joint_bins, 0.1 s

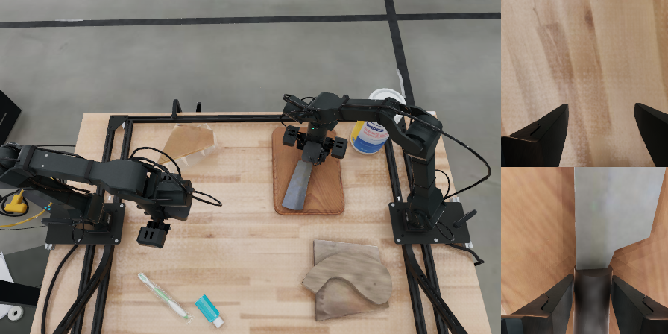R joints -37 117 78 -53 -1 -110, 223 -178 40, -2 -3 -100, 31 95 -4, 26. L joints -4 75 56 -64 1 6, -22 228 139, -3 -12 -99, -98 19 1, 47. Camera -298 1 1024, 43 2 -90, 0 -100 -2

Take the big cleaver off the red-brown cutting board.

132 126 131 123 129 140 0 128 128 128 128 128 128 153
